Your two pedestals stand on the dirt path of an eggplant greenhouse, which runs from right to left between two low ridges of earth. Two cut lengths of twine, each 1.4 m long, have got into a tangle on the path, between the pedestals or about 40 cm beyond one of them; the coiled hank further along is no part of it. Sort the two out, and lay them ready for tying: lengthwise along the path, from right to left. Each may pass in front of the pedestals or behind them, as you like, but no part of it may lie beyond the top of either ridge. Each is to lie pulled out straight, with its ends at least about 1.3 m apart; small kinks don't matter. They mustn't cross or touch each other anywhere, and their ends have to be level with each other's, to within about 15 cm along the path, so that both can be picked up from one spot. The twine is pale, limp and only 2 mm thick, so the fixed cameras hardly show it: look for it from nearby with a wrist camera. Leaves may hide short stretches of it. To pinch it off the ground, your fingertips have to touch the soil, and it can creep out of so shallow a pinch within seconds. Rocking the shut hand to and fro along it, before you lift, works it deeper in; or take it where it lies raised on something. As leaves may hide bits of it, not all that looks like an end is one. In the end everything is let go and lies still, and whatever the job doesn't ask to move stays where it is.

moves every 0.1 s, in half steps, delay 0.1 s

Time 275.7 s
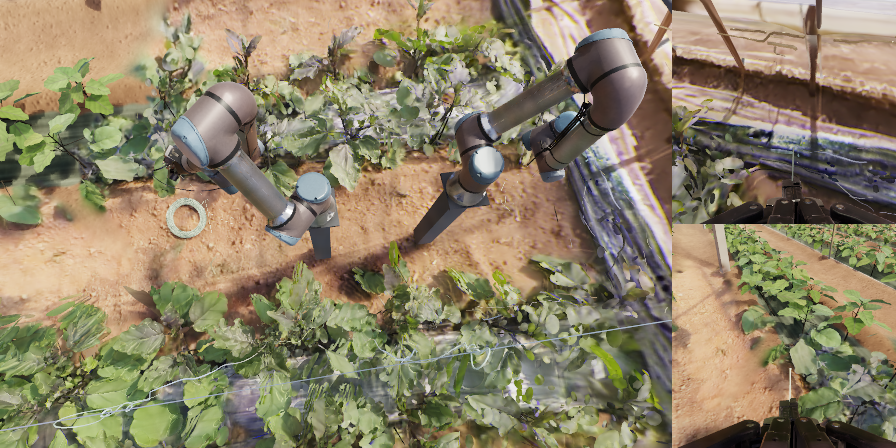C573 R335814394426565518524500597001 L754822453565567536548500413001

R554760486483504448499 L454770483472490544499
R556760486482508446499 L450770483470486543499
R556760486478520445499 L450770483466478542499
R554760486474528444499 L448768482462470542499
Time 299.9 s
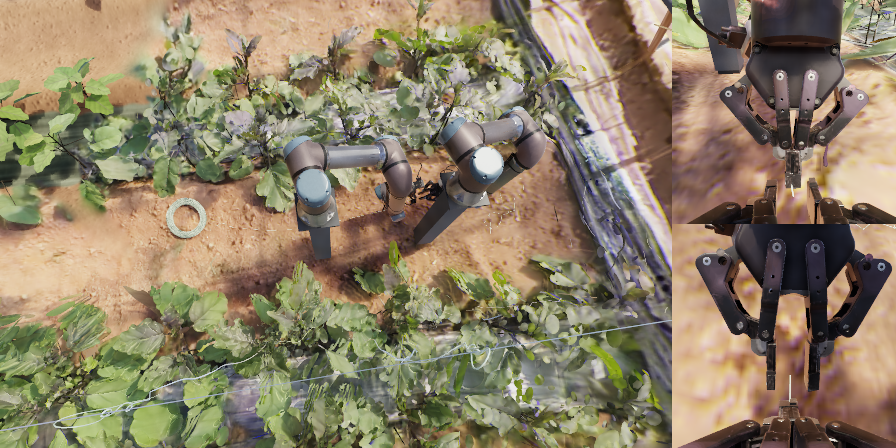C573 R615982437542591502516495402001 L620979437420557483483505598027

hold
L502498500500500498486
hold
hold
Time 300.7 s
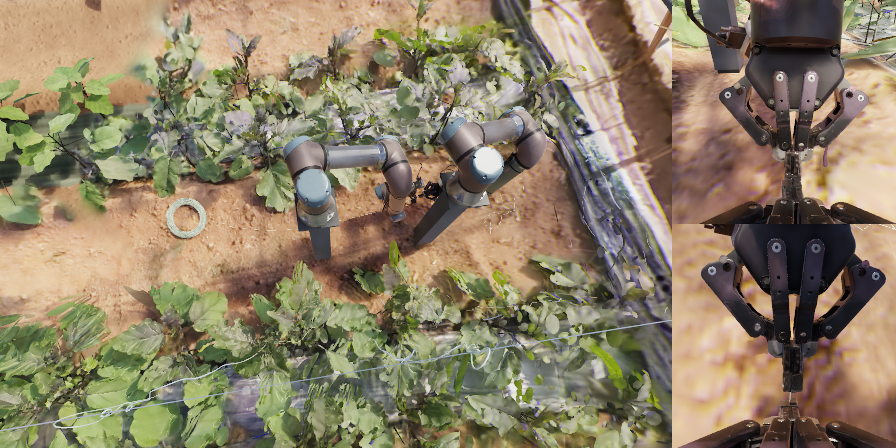C573 R615982437542591502516495401001 L620978437420558484483505598002

hold
hold
hold
hold
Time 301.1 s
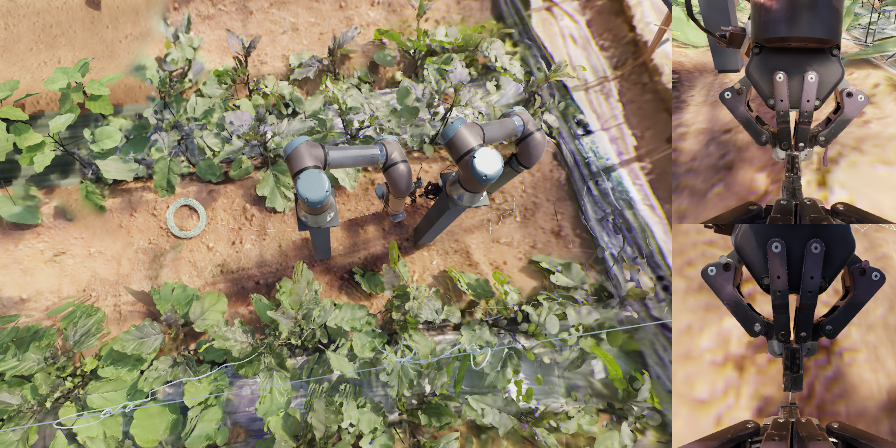C573 R615982437542591502516495401001 L620978437420558483483505598002

hold
hold
hold
hold
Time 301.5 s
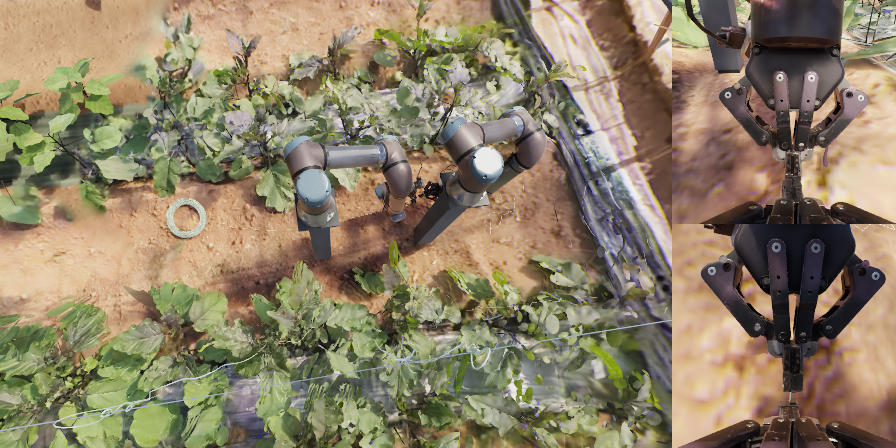C573 R615982437542591502516495401001 L620978437420558483483505598002

hold
hold
hold
hold
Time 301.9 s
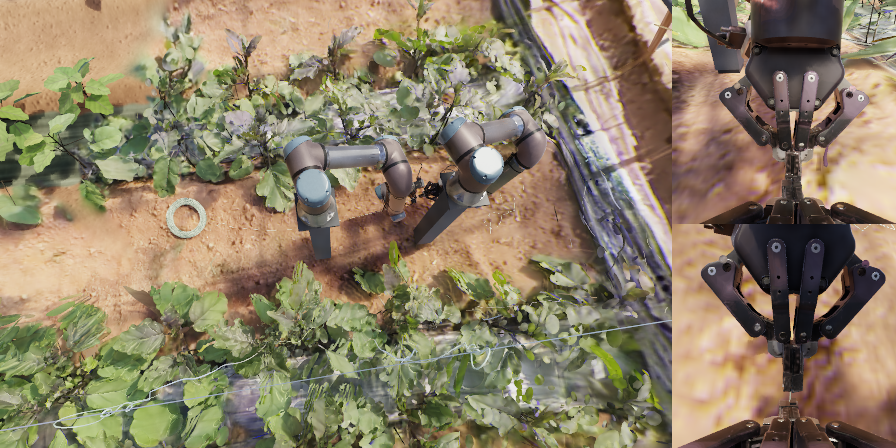C573 R615982437542591502516495401001 L620978437420558483483505598002

hold
hold
hold
hold
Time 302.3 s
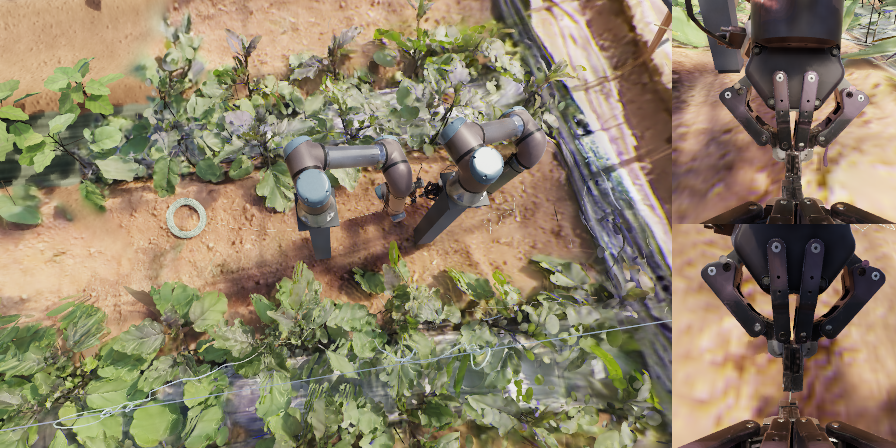C573 R615982437542591502516495401001 L620978437420558483483505598002

hold
hold
hold
hold
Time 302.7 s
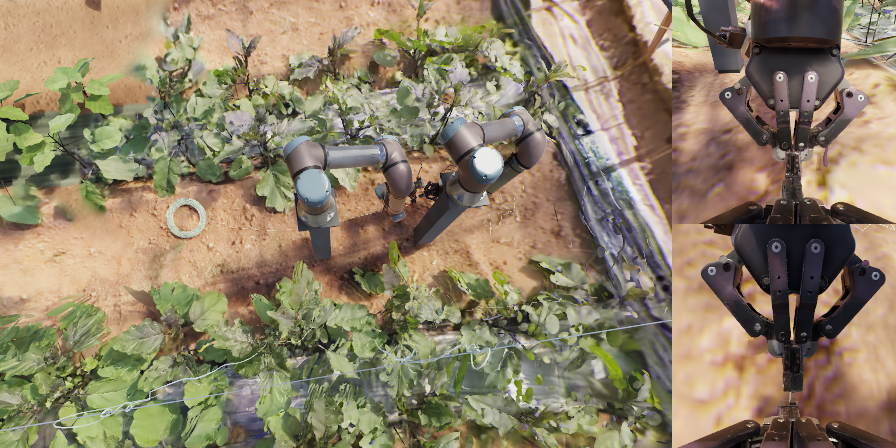C573 R615982437542591502516495401001 L620978437420558483483505598002

hold
hold
hold
hold
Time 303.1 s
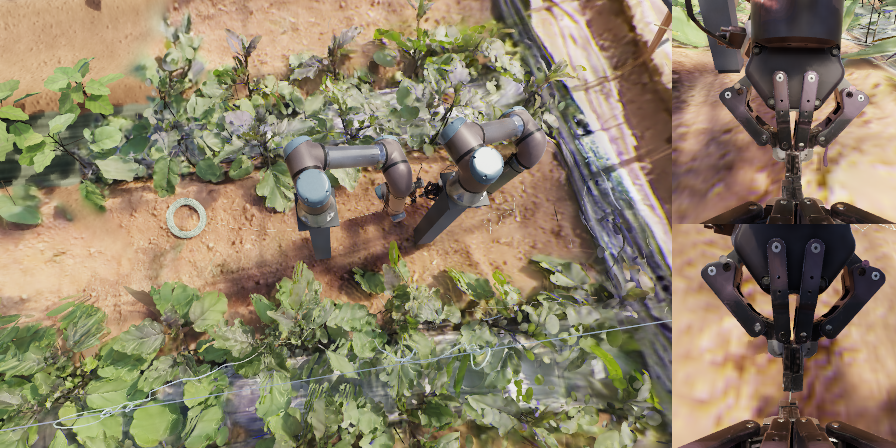C573 R615982437542591502516495401001 L620978437420558483483505598002

hold
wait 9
R498502500500500500526
R498502500500500500526
R498502500500500500526
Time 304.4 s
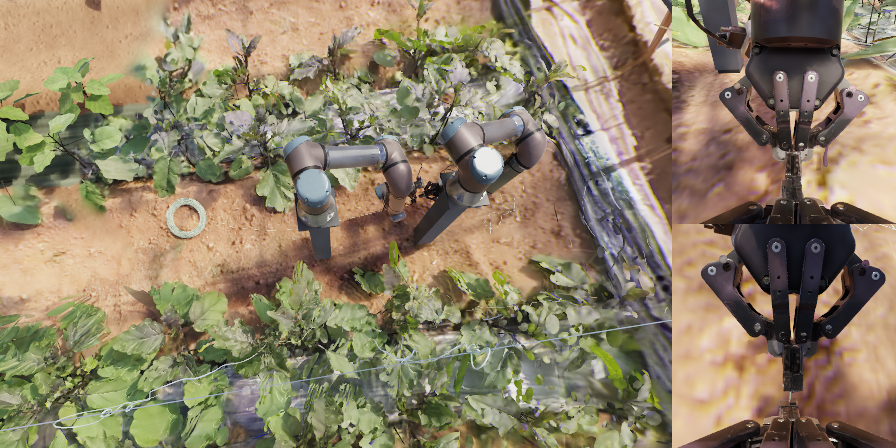C573 R615982437542591502516495401001 L620978437420558483483505598002

R498502500500500500526
R498502498500500500519
R498502498500500500505
hold
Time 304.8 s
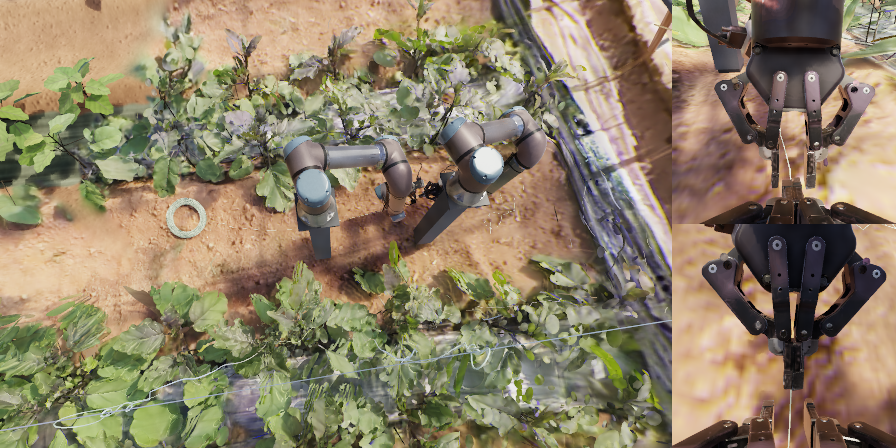C573 R615982437542591502516495401027 L620978437420558483483505598002

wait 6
R489486494 L513502505
R476474485498500502500 L527504509
R449444468495502503500 L561508521
R431414455493502505500 L590510533502500500498
R422406447493504505500 L622512545
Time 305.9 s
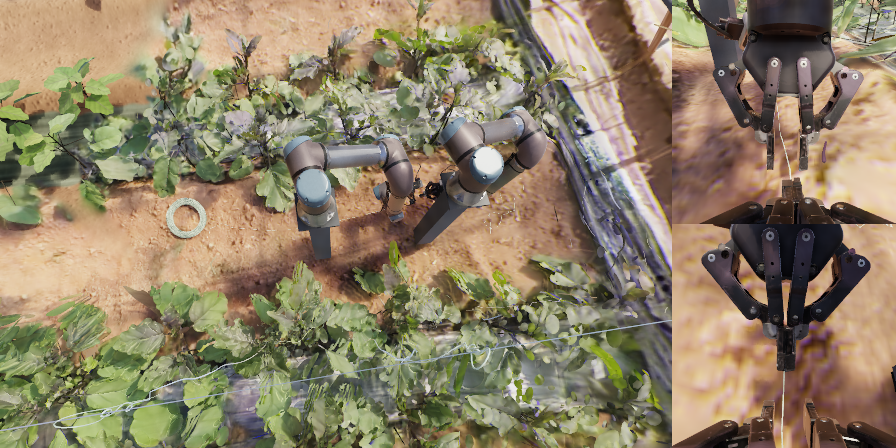C573 R611980435541591501516494402026 L622979438420557483483505598002

R420404447491504504500 L643514553504500499498
R433418455493504505500 L656514557506500499498
R448434464493502503500 L666514561506500499498
R466456475 L670516562
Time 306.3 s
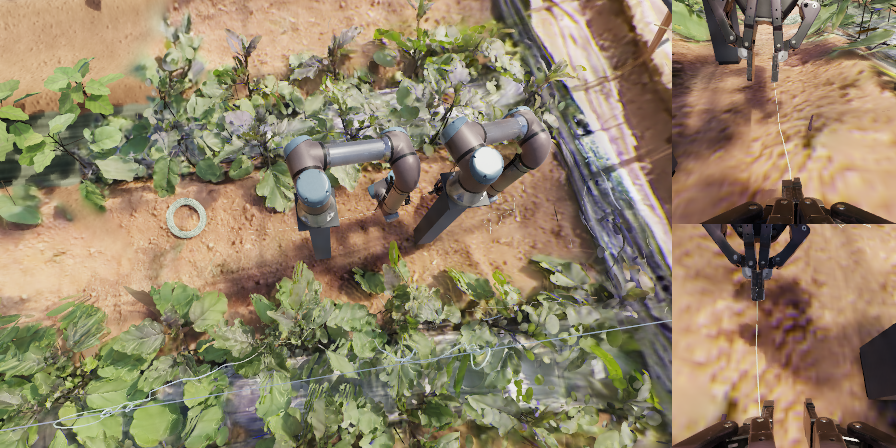C573 R602969429539592498515491402026 L638981444420558484483504599002

R482472487 L672516560504500499498
R491484492 L672518558505500497498
R498490498 L673520554505500497498
R500492498 L670524550505500495498
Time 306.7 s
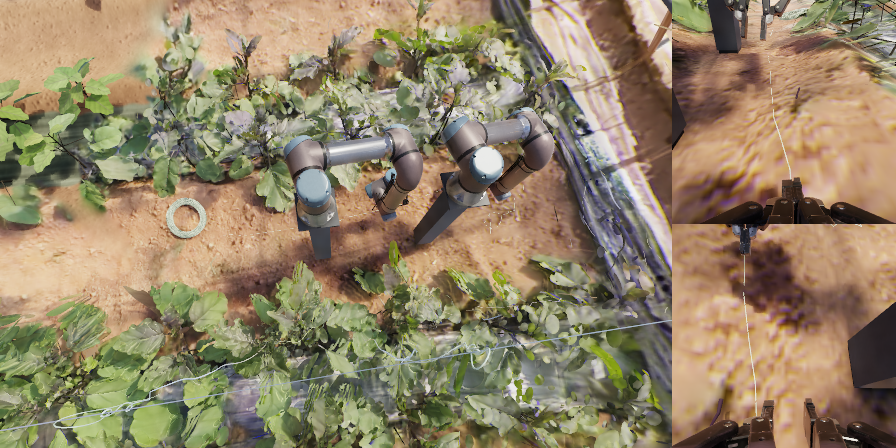C573 R598965427538592496515490402026 L658983451420558486483502599002

R502494500 L669526545503500494498
R502496500 L669530542503500492498
L670532538504500491498
L665534533502500488498
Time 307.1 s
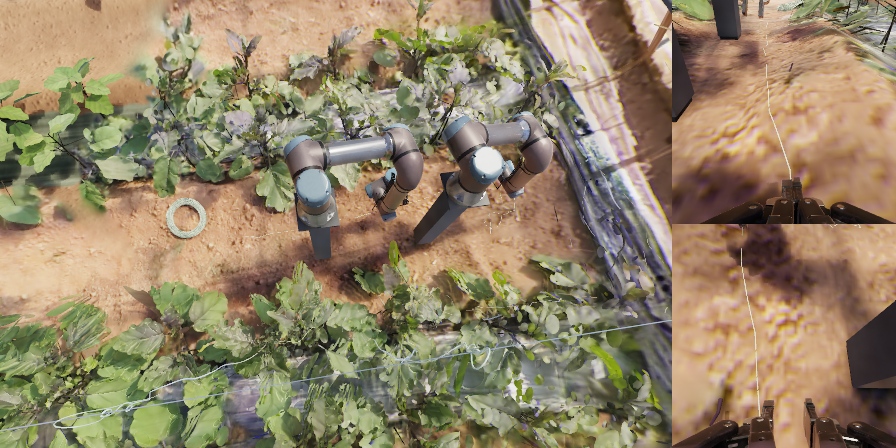C573 R598965427538592496515490402026 L679986457421560487484500599002

L660534528502500488498
L640530522502500488498
L623526519502500490498
L593520513501500492498
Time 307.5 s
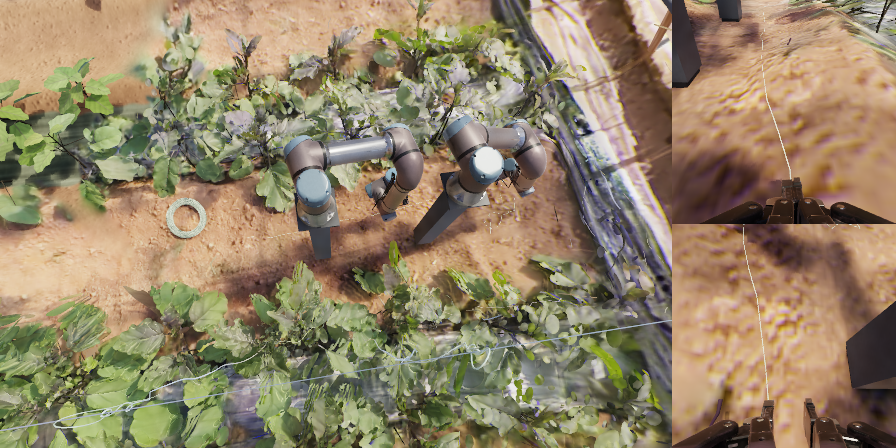C573 R599965427538592496515490402026 L698990461424564488484500599002

L572516509
L548510505
L528506503
L516504501
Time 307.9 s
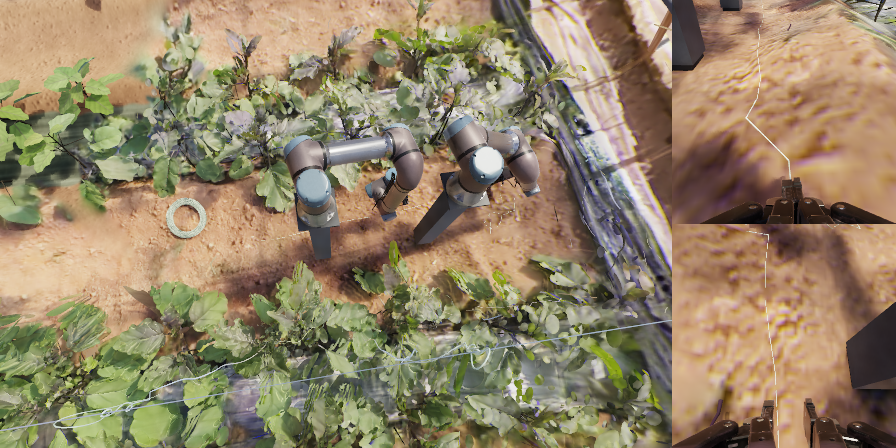C573 R599965427539592496515490402026 L707993463426566488484500599002

L508502499
L504502499
hold
hold
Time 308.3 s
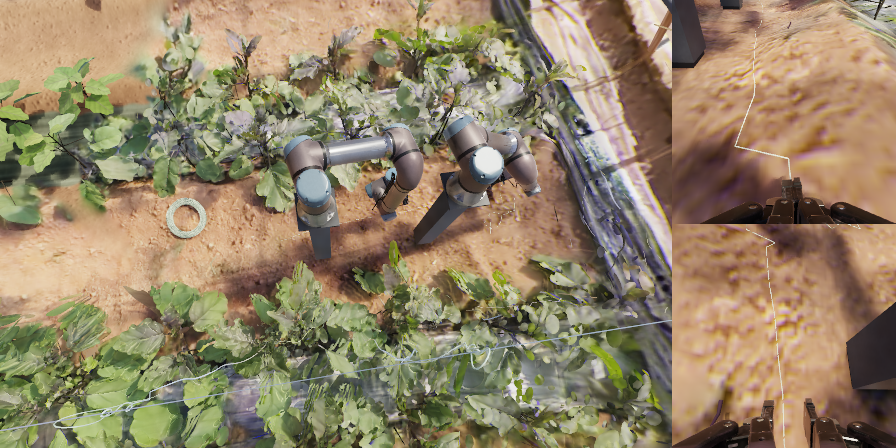C573 R599965427539592496515490402026 L708993463426566488484500599002

hold
hold
hold
hold
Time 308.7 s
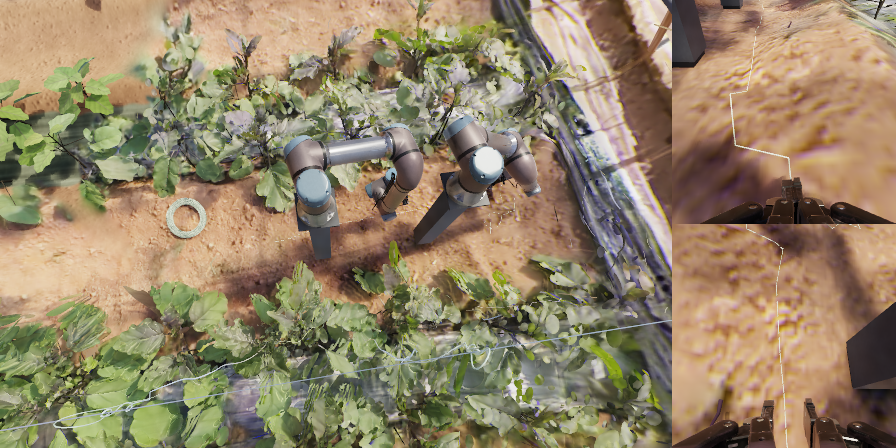C573 R599965427538592496515490402026 L709993463426566488484500599002

hold
hold
hold
hold
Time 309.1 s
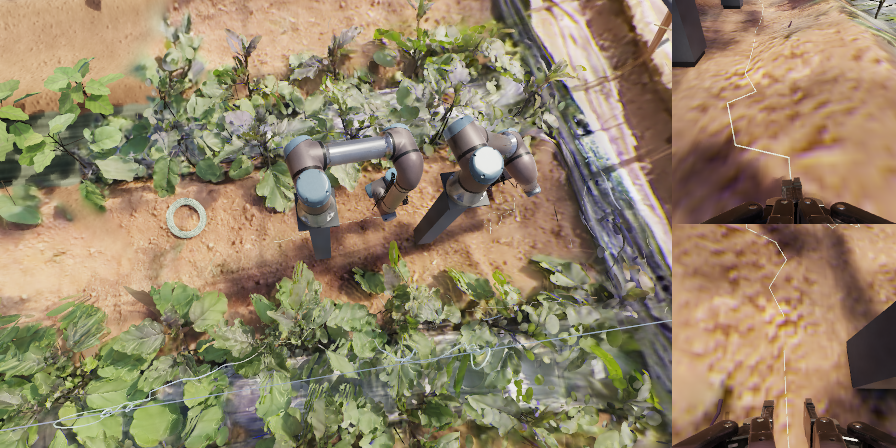C573 R599965427538592496515490402026 L709993463426567488484500599002

hold
hold
hold
hold
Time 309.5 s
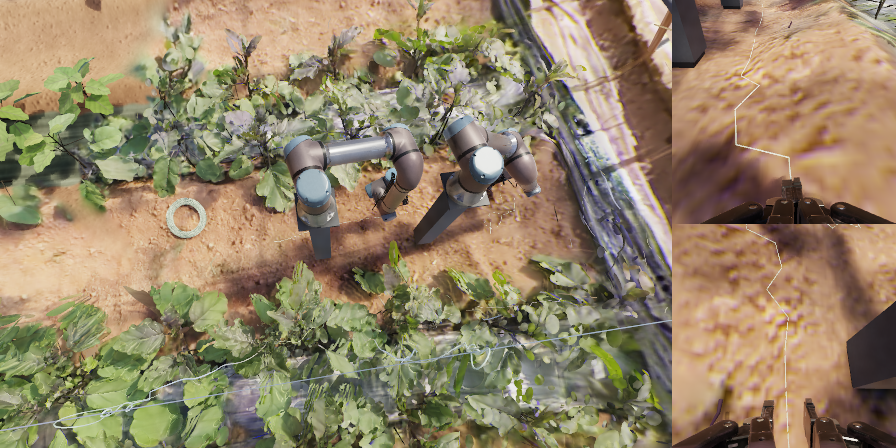C573 R599965427538592496515490402026 L708993463426566488484500599002

hold
hold
hold
hold
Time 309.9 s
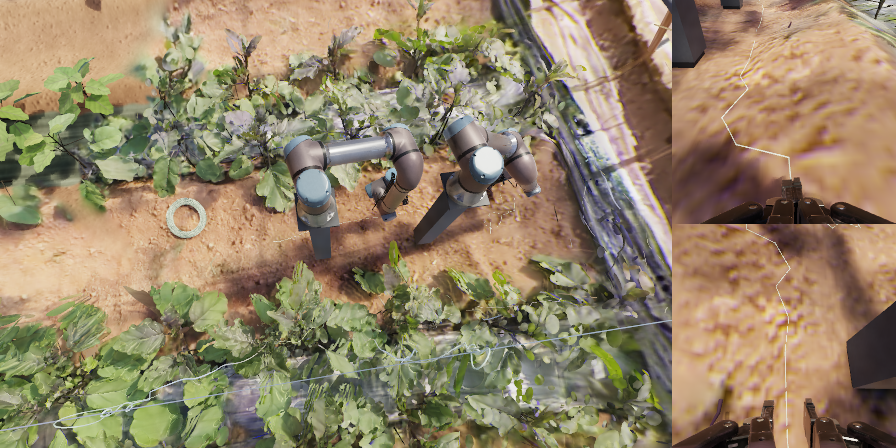C573 R599965427538592496515490402026 L708993463426566488484500599001

hold
hold
hold
hold
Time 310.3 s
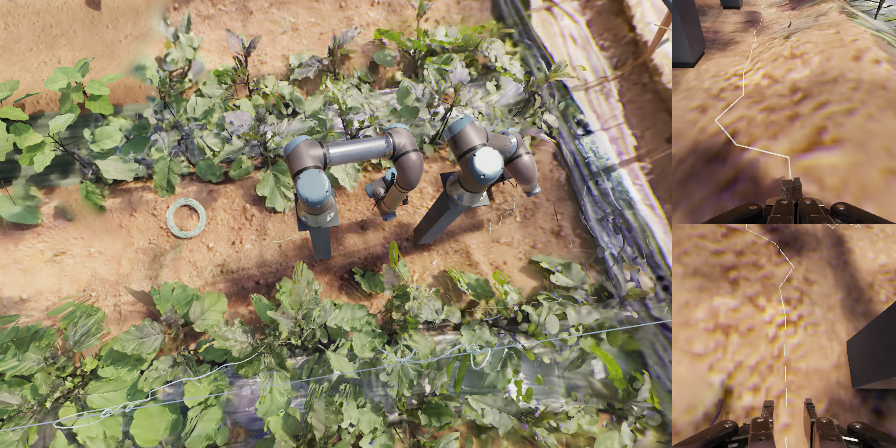C573 R599965427538592496515490402026 L708993463426566488484500599001

hold
hold
hold
hold
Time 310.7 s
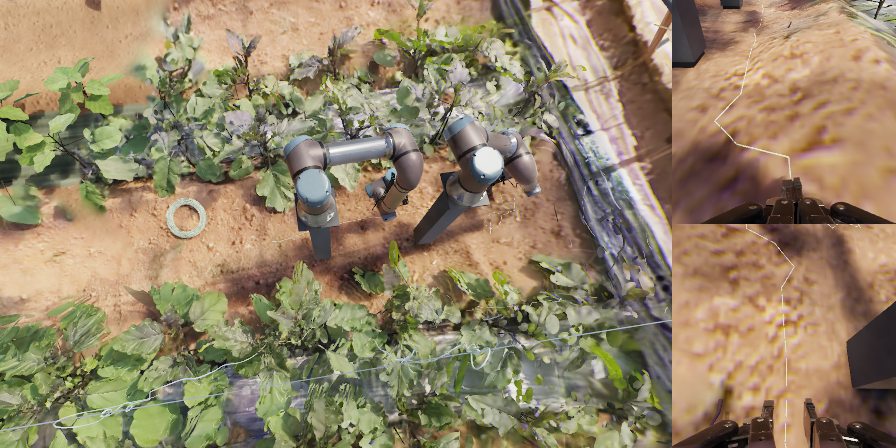C573 R599965427538592496515490402026 L709993463426566488484500599001

hold
hold
hold
hold
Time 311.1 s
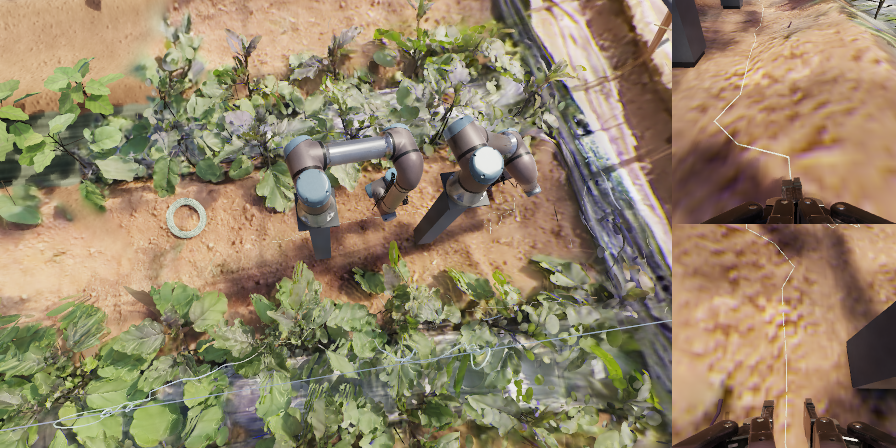C573 R599965427538592496515490402026 L709993463426566488484500599001

hold
hold
hold
hold
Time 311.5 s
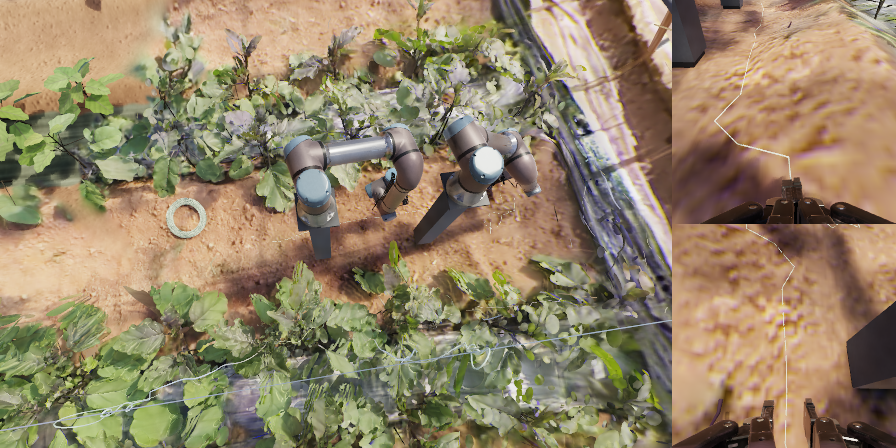C573 R599965427538592496515490402026 L709993463426566488484500599001

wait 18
L512502500501500496498
L522502500501500492498
L551506499501500484498
L575508500502500476498
L586508500503500472498
L587508500503500472498
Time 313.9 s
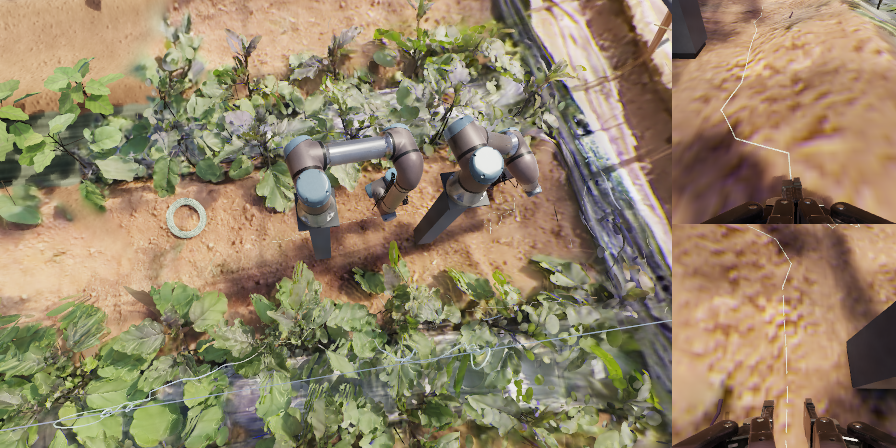C573 R599965427538592496515490402026 L713994463430570488483500599001

L573506499504500476498
L559504499503500482498
L541502499502500488499
L527502499501500492499
